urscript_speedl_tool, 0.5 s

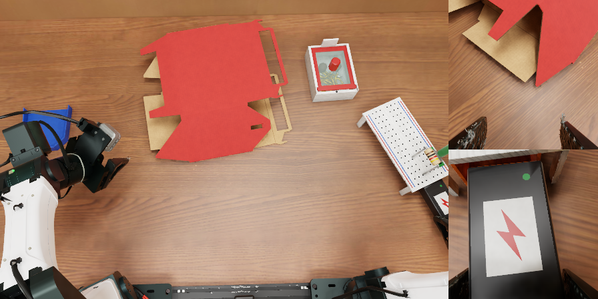R 517 873 144, -18 77 61, 96 1 28, 57. L -234 768 261, 48 71 51, 74 -1 -68, 53. Camera 910, 0 94 33, 100 0 0

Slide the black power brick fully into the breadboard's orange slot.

speedl(in_tool([0.004, 0.001, 0.004, 0.00, 0.00, 0.00]), a=5) # right
rq_move(211) # right
speedl(in_tool([0.000, 0.000, 0.000, 0.00, 0.00, 0.00]), a=5) # left
rq_move(113) # left
